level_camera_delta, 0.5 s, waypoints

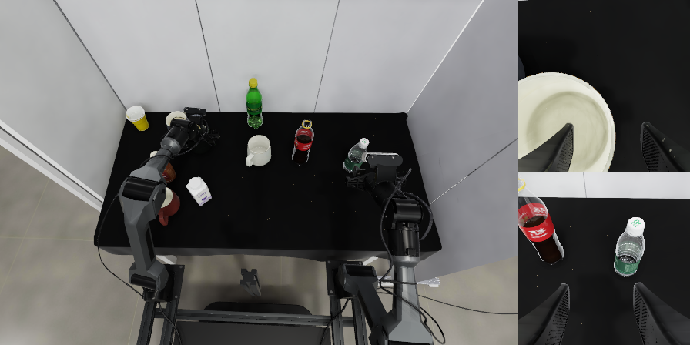R 280 691 369, -1 62 79, 100 1 0, 45. L -222 897 637, 12 86 49, 99 -6 -14, 48. Camera 977, -2 88 47, 100 2 0

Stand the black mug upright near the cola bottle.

R500500500500500500501 L503516512502499500501
